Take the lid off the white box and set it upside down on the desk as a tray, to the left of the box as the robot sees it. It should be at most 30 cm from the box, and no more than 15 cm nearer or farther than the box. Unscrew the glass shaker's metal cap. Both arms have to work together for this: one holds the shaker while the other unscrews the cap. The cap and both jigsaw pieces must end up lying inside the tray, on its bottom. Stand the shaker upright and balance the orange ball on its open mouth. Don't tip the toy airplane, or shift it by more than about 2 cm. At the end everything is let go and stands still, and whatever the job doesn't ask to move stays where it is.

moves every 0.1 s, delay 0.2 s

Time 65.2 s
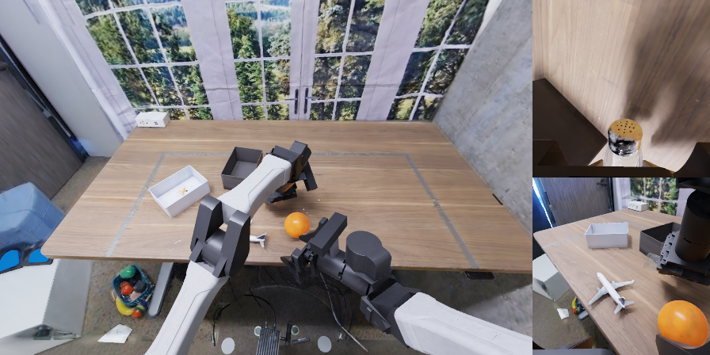C546 R512638319429528565568501574074 L493654373481589541527545415042

R502498504501502500500 L501420505520504437490
R496497507501503500500 L501428515525507436490
R490495511502504500500 L503440517526512439490
R472494515503503499500 L499446515528517443490
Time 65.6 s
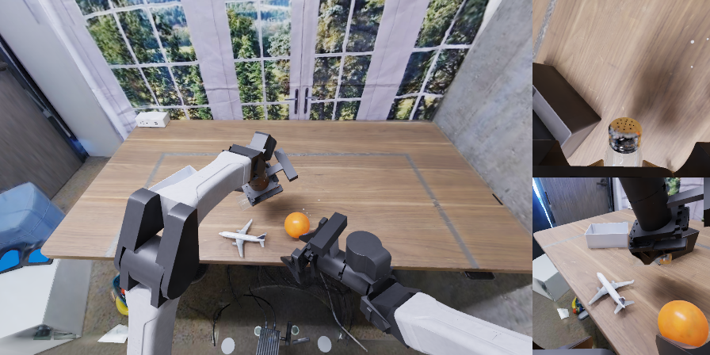C546 R512638319429528565568501573074 L485641366519587546546534418041

R457491520505503500500 L492441513532520447490
R447488522506504501500 L477438505535520454490
R446485524508506503500 L464433499538519461490
R447483525509509504500 L458438488536518470490
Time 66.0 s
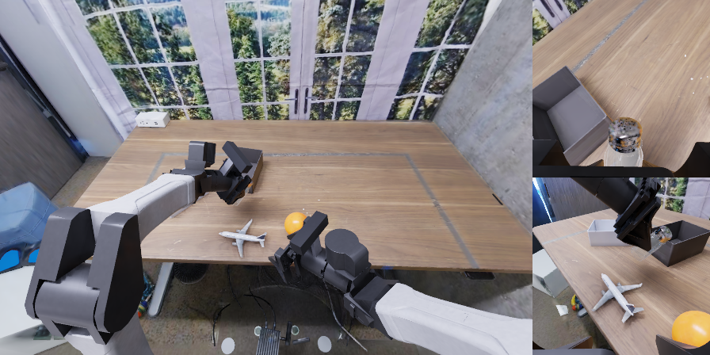C546 R502640321430532564567498575074 L475638369557557559559521422041

R448484525509511506500 L457446479534517478490
R448487522508513507500 L461458469529514485490
R447490519508513508500 L462469463524512489490
R447494514507514508500 L464482458517507492490
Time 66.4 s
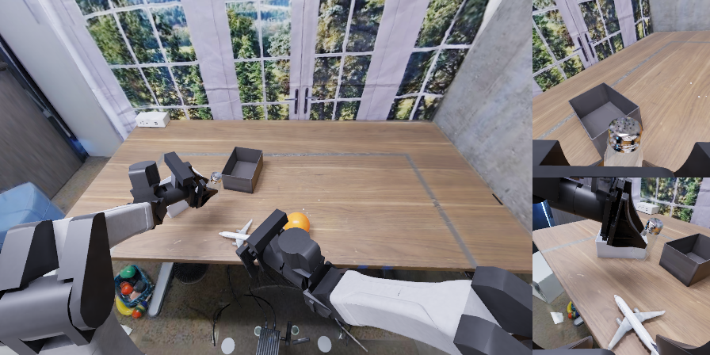C546 R483639324431529567568493573074 L455632368571522567563522426041

R447496511506514509500 L464492457512504493490
R448501505505514510500 L469505456506499493490
R449505500504513511500 L472513456501496492490
R454510494502511511500 L480518457497493491490
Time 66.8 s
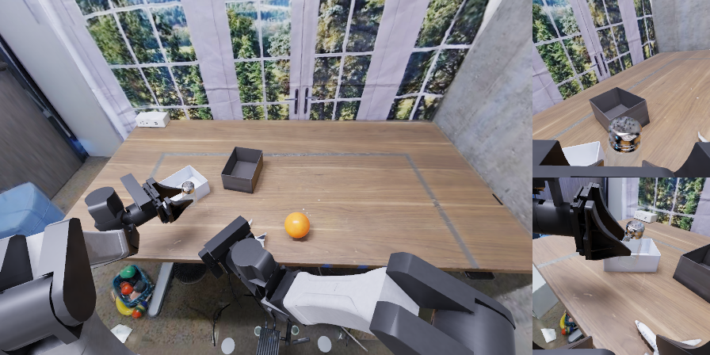C546 R464641325436524573574491567074 L438632357570506571568523431041

R459513491501509510500 L485517460494492490490
R468511492501508509500 L493513466495493491490
R474509493501507509500 L496510472495493492490
R482505497501505508500 L499506479497495494490
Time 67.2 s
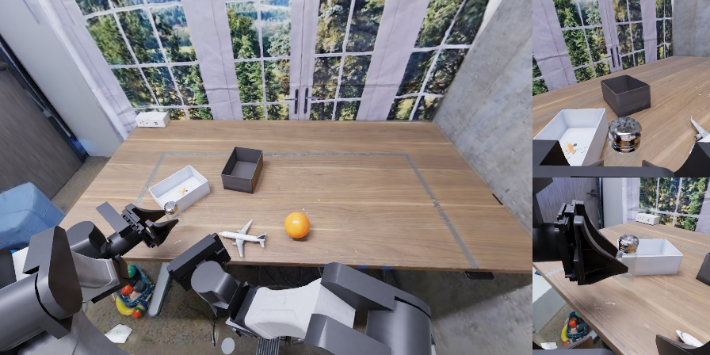C546 R448647320440520577578494563074 L429640345561504579579511439041

R487502500501504507500 L500503484498496496490
R492499503501504506500 L501499490
R495496505501503506500 L502497493
R495496504501502506500 L502496494
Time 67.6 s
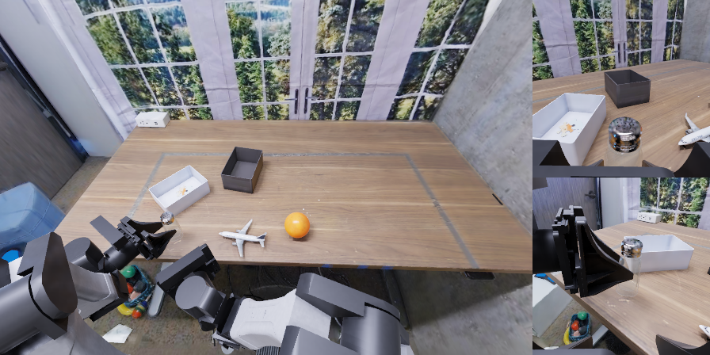C546 R443651317441519579579495560074 L428643339556505583583502444041

R495497503501502505500 L502496495
R496498503501502505500 L502496494
R496498503500501505500 L502496494
R496499502500501504500 L502496495
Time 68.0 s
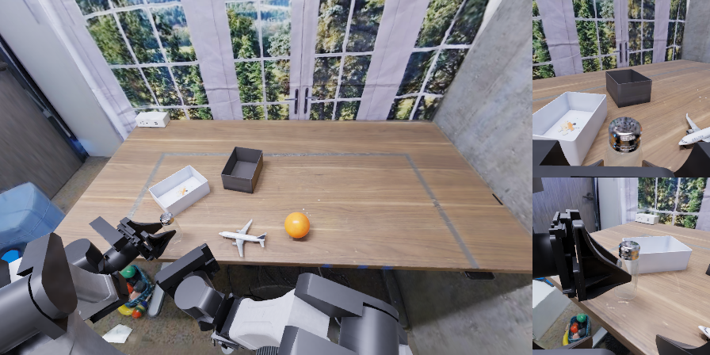C546 R443650317442518580580496559074 L428643339555505583583502445041

R497498501 L502496497
R498498501 L502495499
L501495499
L501496499
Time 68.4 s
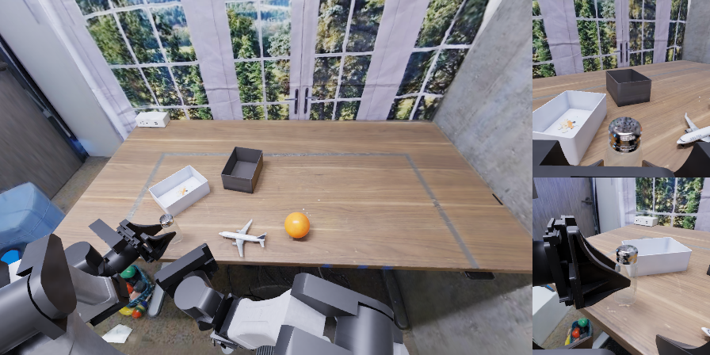C546 R442650318442515580581499558074 L428643338555504584584501445041

L501496499
L501497499
L501498499
L501500499
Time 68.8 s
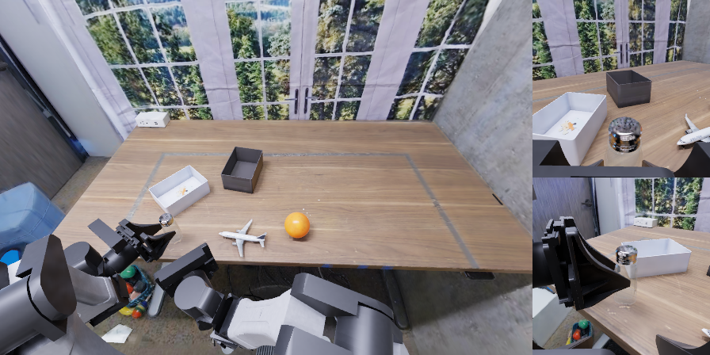C546 R441649318442515580581499558074 L428643338554504584584502445041

hold
hold
hold
hold
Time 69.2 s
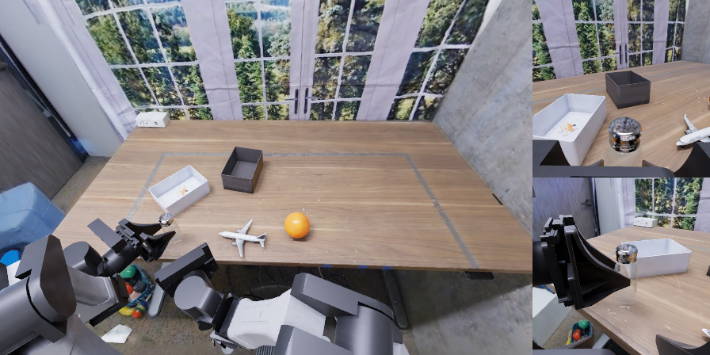C546 R441649318442515580581499558074 L428642338555504583583502445041

L501504500499500499490
L501507500498500499490
L501509500497500498490
L501512499496500497490
L501515499496500497490
L502518499495500496490
L502520498494500496490
L502519498494500496490
L502516499495500496490
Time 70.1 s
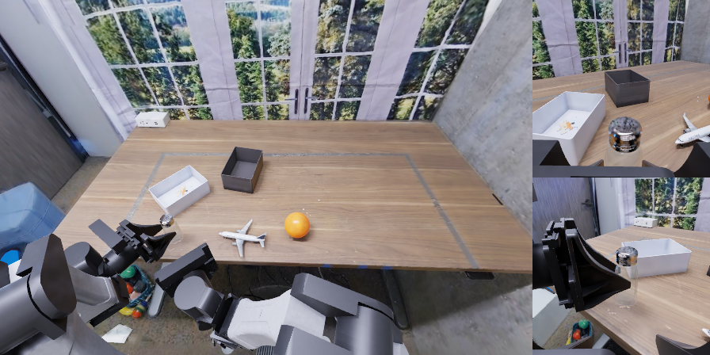C546 R441649318442515580581499558074 L429644338555504583583501445041

L501515499495500496490
L501514499496500497490
L501511499497500498490
L501510499497500498490
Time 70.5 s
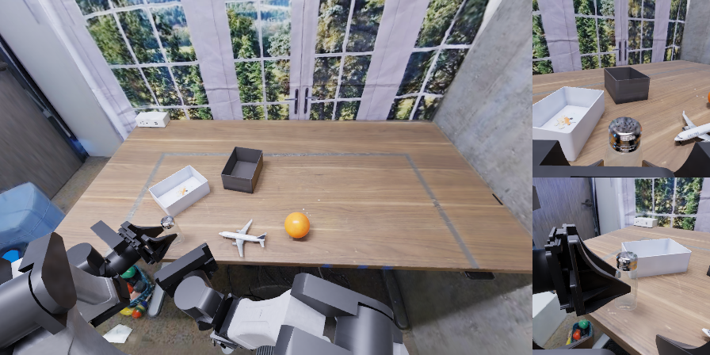C546 R441649318442515580581499558074 L429645338555505583583499445041

L501511499497500498490
L501509499497500498490
L501506500
L500502500
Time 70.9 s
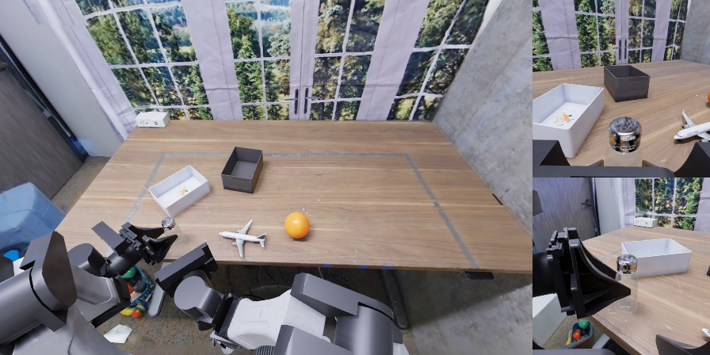C546 R441649318442515580581499558074 L429647337555506583583497445041

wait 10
L500500500500500500490
hold
hold
hold
L501508498496500499520
L501516496493499498520
L503527488481498500519
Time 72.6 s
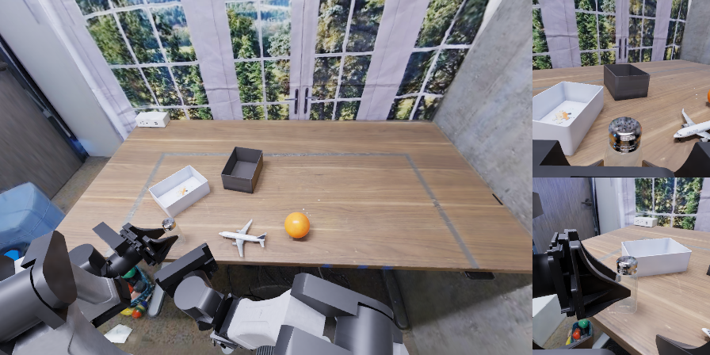C546 R441650318442515580581499558074 L429648337556506583583496445042

L503531482473497504500
R500501500 L498508487471498516507
L491486494472500526506
R499503503500500499500 L492479496469503531500
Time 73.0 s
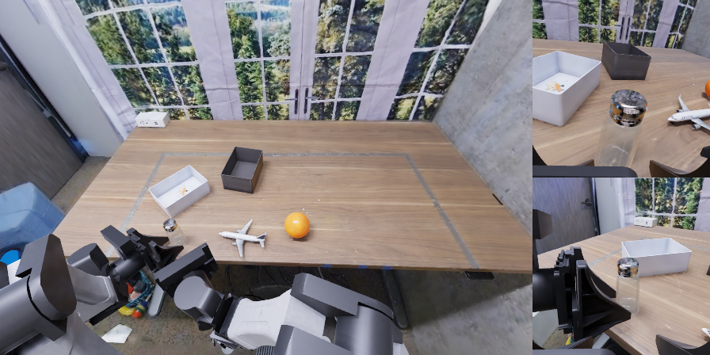C546 R441650318442515580581499558074 L430655333555520581583483448064

R497504507500501499500 L493481490464503533500
R492506515500502499500 L495490481459502532500
R489507522500503499500 L495496473456501530500
R488508526499504498500 L494498469456500530494
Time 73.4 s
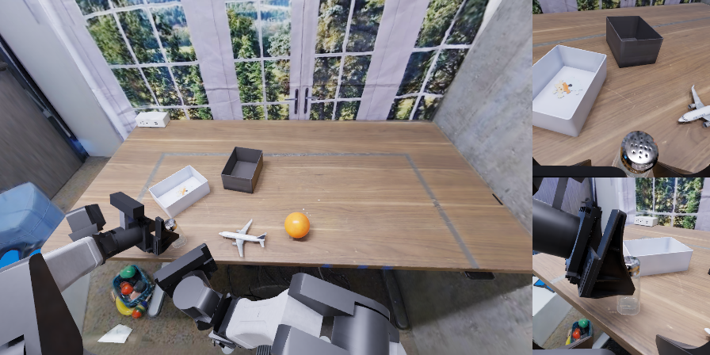C546 R440651319442515580581499558074 L428646339548552571585493447069

R491509530499505498500 L491497471457500530494
R494510533499506498500 L491497476459500529493
R495511534499506498500 L491493481462500529500
R494511533499506497500 L491490488467500527493
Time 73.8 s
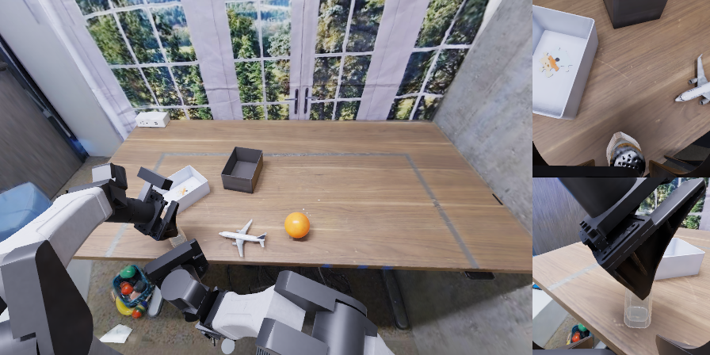C546 R433652324444515581582499557074 L429643336533585541584494446061

R494510532499505498500 L492488492472500525500
R495508528500505499500 L493489495478499521495
R497506526500505499500 L494491498484498517500
R500506520500504499500 L495492500490498513500
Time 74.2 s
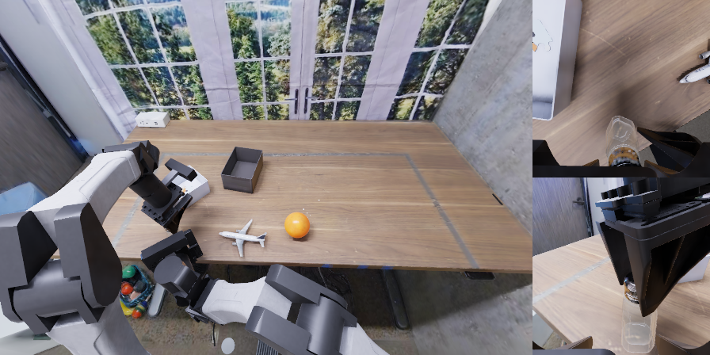C546 R428654332447515583584499554074 L430641337514598510582494443051

R502505516500503499500 L496493502494498510500
R505503512 L496494503498498508500
R506503511 L497494504501498506500
R507502510 L498495505502498505500
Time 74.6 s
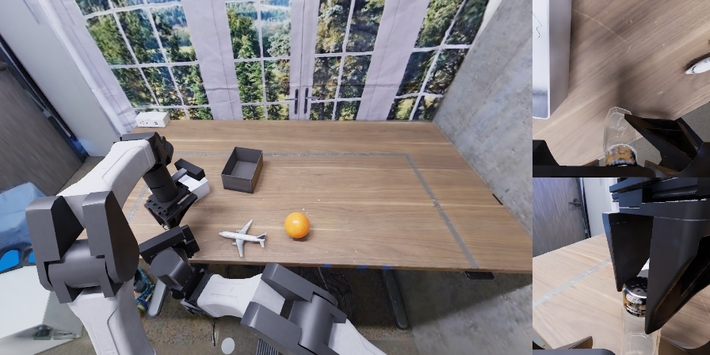C546 R425655336448514584585499552074 L429640336505600496582494443051

R507502510 L499495507503498504500
R507502510 L499495508504498504500
R507502510 L499496509504499504500
R507502509 L499497509504499503500
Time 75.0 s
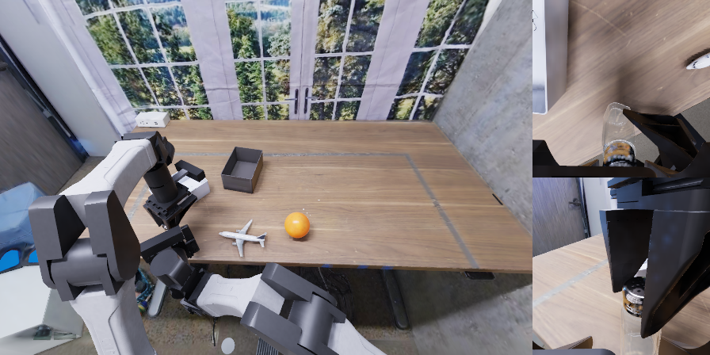C546 R425655336449515585585499552074 L429640335503600494582494444051

R504501506 L499498508504499502500
R501500502 L499499506503499501500
L499500505
R499500497 L500500504
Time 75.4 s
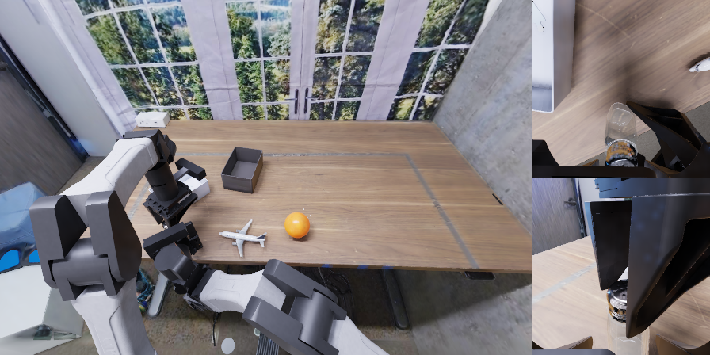C546 R427656339450515586586499550074 L429639336500600495583497444051

R499500497 L500500504
R499500498 L500500502
R499500498
R499500498
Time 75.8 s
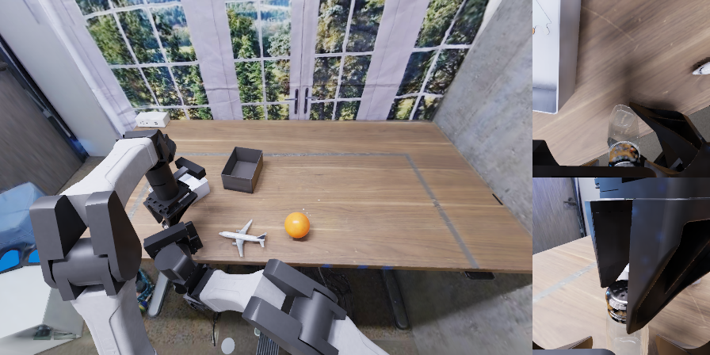C546 R427656339451515586587499550074 L428639337500600497583498445051

R499500498
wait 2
R501500500500500500491 L503501500500501500494
R502500501500500500491 L505502500500501500494
R502500501500500500481 L504502500500501500481
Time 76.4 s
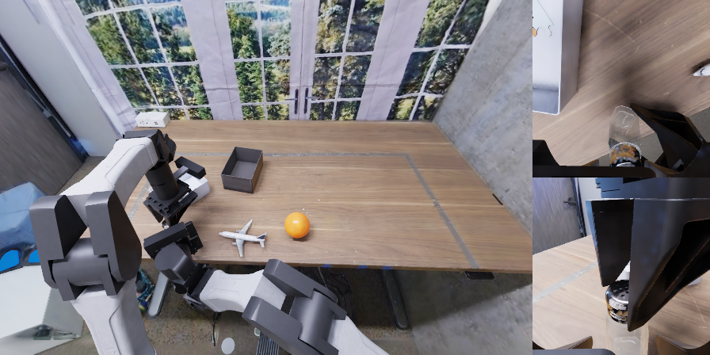C546 R428656339451515586587499550071 L428639338500600498583499445049

R501500500500500500481 L503502499499500500481
R501500499500500500481 L501502498499499500487
R500500498500500500486 L501502498499499499492
R500500499500500500491 L501502498499499499492
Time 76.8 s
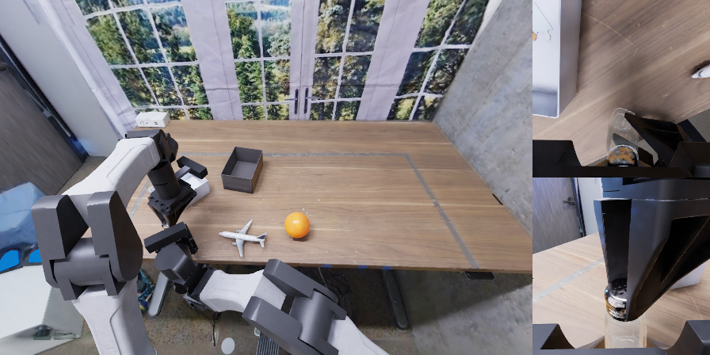C546 R428656340451515586587499550042 L429639338499600498583500444030

R501500499500500500488 L501502498499500499493
R501500500500500500491 L501502498
R501500500500500500491 L501501498
L500501498
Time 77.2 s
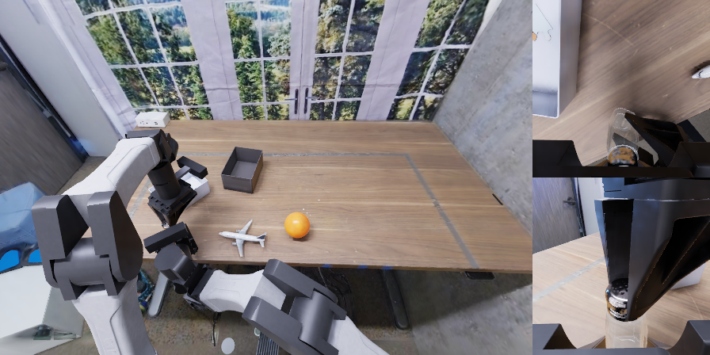C546 R428656339451515586587498550040 L429639338499600498583500444030

L500501498
L500501498
L500501498
L500501498
L500501498
L500501498
L500501498
L500501498
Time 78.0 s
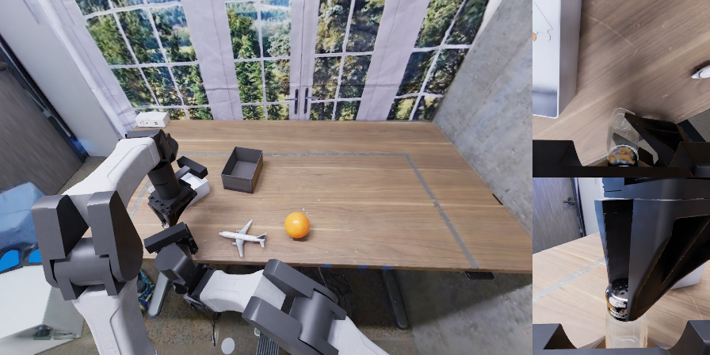C546 R428656339451515586587498550040 L429639338499600498583499444030

L500501498
L500501498
L500501498
L500501498
L500501498
L500501498
L501501497499493500490
L502501497499487500490
L503501496499475500490
L505501496499465500490
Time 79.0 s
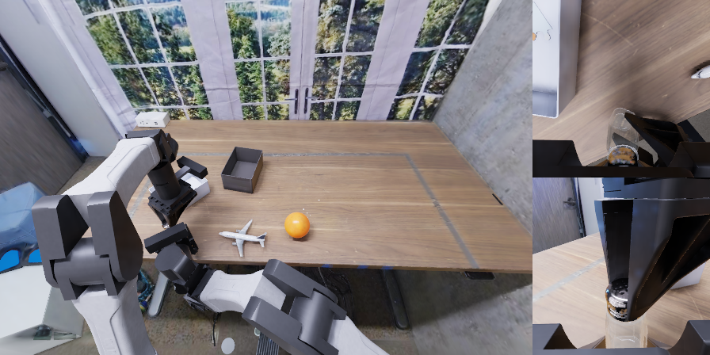C546 R428656339451514586587498550040 L429639338499600498584500445030

L505501497499458499490
L505501499498455498490
L505501500498454498490
L505501501498454498490
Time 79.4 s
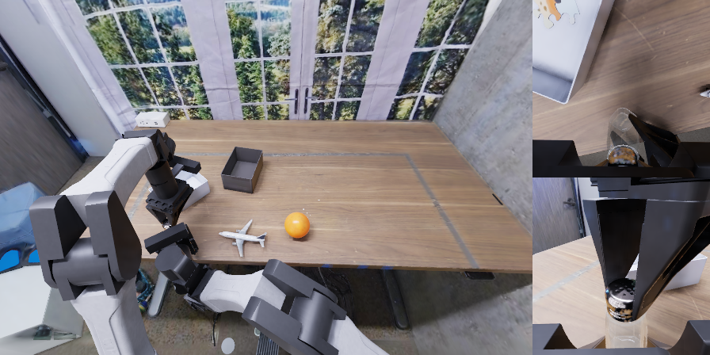C546 R428656339451514586587498550040 L429639338498600500595502470029

L505500501499455498490
L505500501499455498490
L505500502499455498490
L504500502499455498490
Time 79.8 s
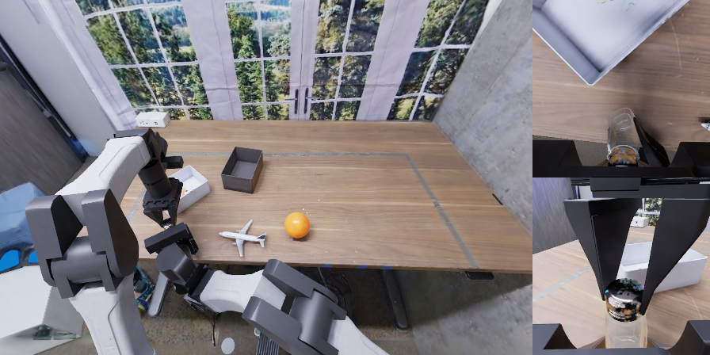C546 R428656339451514586587498550040 L429639338499600499599502512029

L504499503499455498490
L504499503499455498490
L503499504500456498490
L503499504501456498490
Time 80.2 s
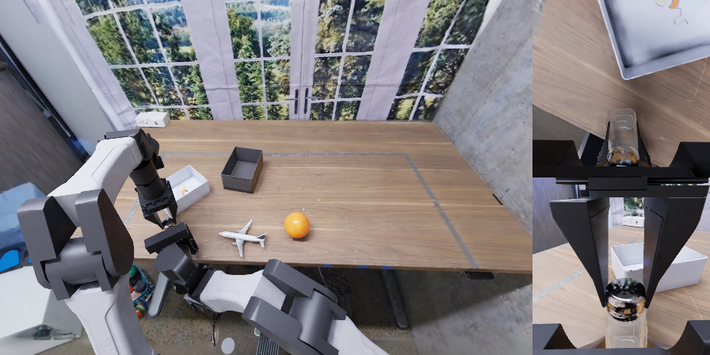C546 R428656339451514586587498550040 L429639338499600498586502552029

L502499504501455499490
L502500504501455499504
L501500503500459499500
L501501501500463499490
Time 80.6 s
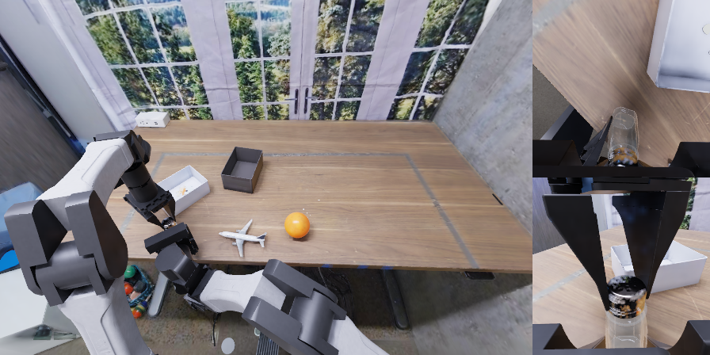C546 R428656339451514586587498550040 L429638338500600498559502581029

L500502500500472499490
L500502500500479500490
L500498500501487500504
L500495500502492500500
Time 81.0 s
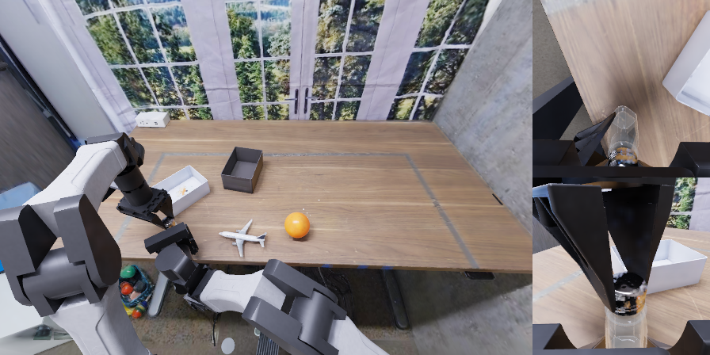C546 R428656339451515586587498550040 L429638338501600498530501595029

L500489500504495501490
L500484500505497501490
L500481500506498501490
L500479500506498502490
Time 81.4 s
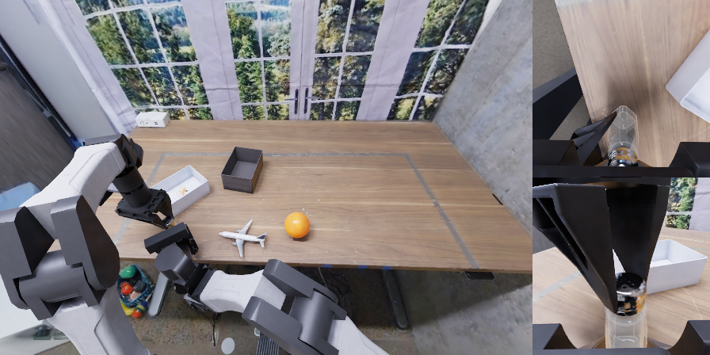C546 R428656339451515586587498550040 L429638338501600499523501597029

L500480500506498502504
L500481500506498501500
L500483500505499501490
L500484500505499501490
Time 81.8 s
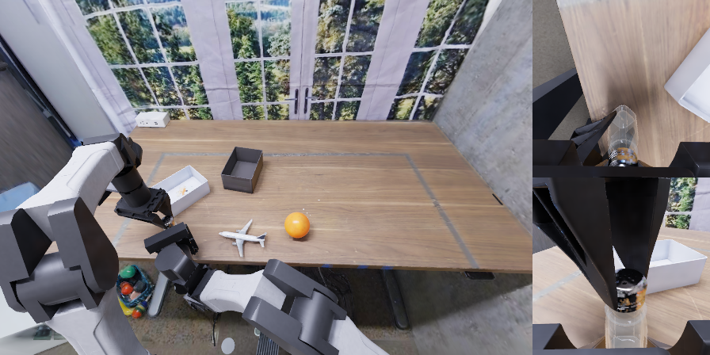C546 R428656339451515586587498550040 L429637338500600500522500598029

L500485500505499501490
L500485500505499501490
L500486500504499501504
L500491500
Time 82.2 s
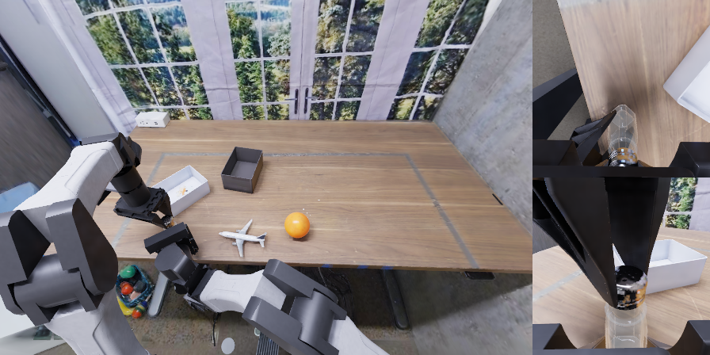C546 R428656339451515586587498550040 L429635338500600502522499598029

L500497500501499500490
hold
hold
L501494499501504500490
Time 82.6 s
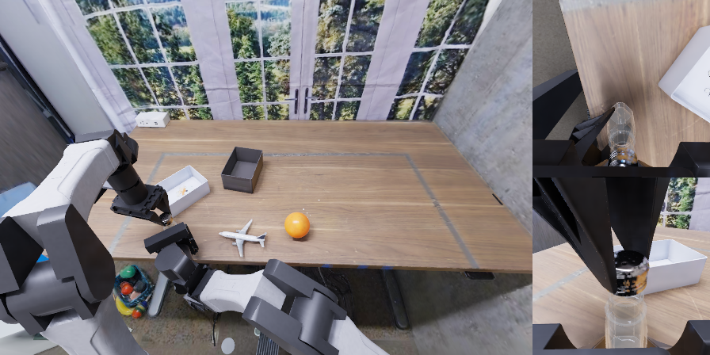C546 R428656339451515586587498550040 L429633338499600505521496598029

L502489497503509499490
L497482510509527500490
L492476524515544500490
L484478537519555503490
L479489543518561506490
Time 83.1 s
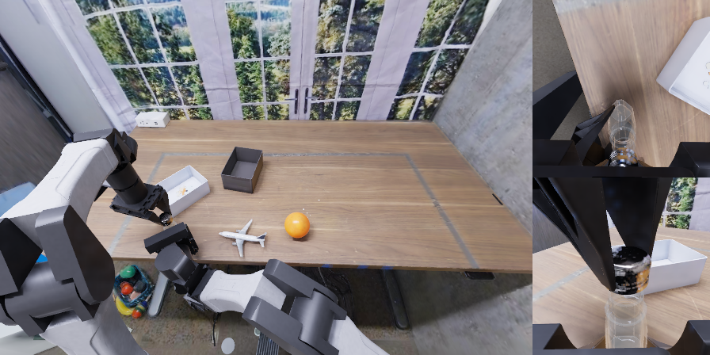C546 R428656339451515586587498550040 L430630338500600508532492594029

L479507540513563511490
L479516540512565514490
L480518541513565516490
L481516545514566518490
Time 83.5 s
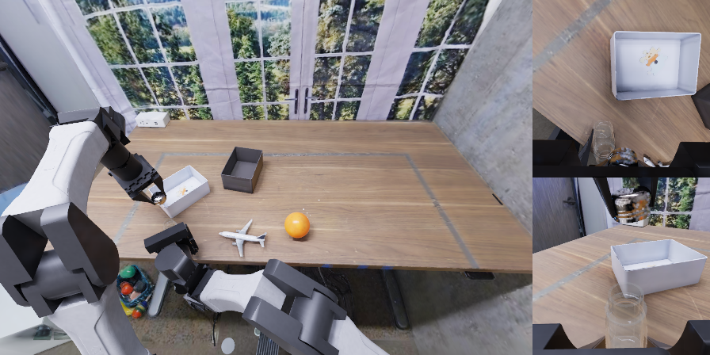C546 R428656339451515586587498550040 L425623349504597525576481562029

L482518549515565518490
L482521552515564519490
L486526551513559517490
L489528551512555516490
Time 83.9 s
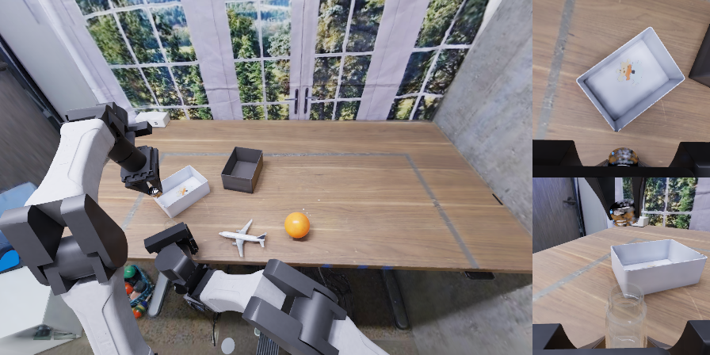C546 R428656339451515586587498550040 L418626358507594533599490508029

L491527546511546513490
L492525541510538510490
L495521533508528508490
L496517529507520506490
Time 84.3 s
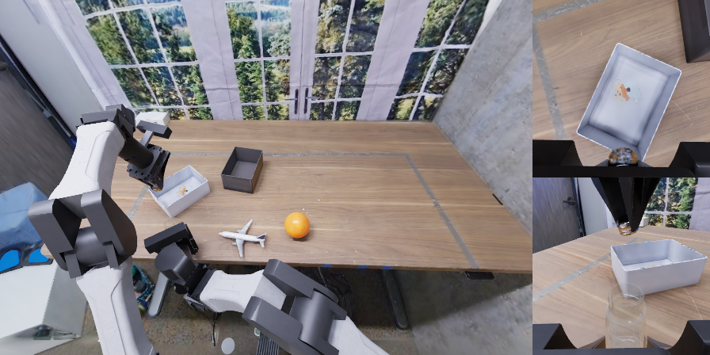C546 R428656339451515586587498550040 L414632368512592536592503461029

L498514522505514504490
L499512520504509502490
L500511517504507502490
L500512515503505501490
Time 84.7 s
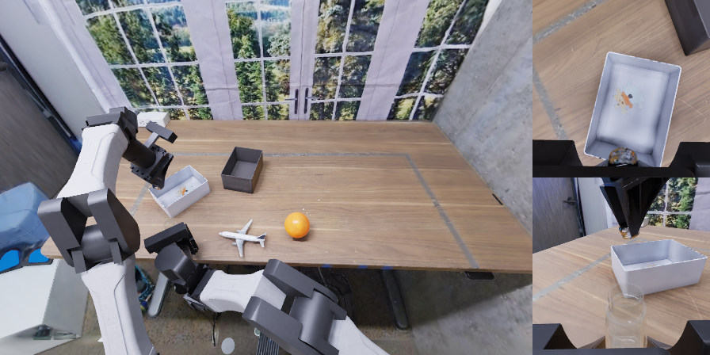C546 R428656339451515586587498550040 L413634372515592538584508447029

L500513513502505501490
L500513512501505501490
L500512511501504501490
L501509508
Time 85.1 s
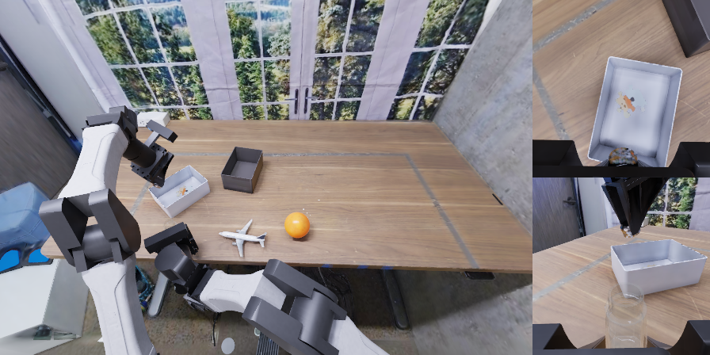C546 R428656339451515586587498550040 L413634374515591539583510445029

L502502505
L502498503
L502498501
hold
